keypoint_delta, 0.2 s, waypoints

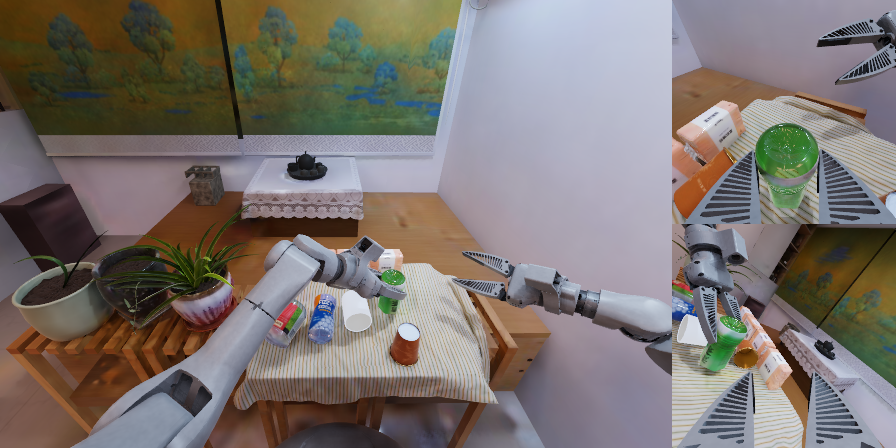R 352 476 575, -72 19 67, 47 -57 67, 74. L 164 538 568, 68 61 42, 52 1 -85, 76. Base. Camera 646, 1 51 86, 100 -1 0

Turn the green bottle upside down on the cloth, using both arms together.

R500490505498499499503492502 L500518501497501502502501494 B500500500
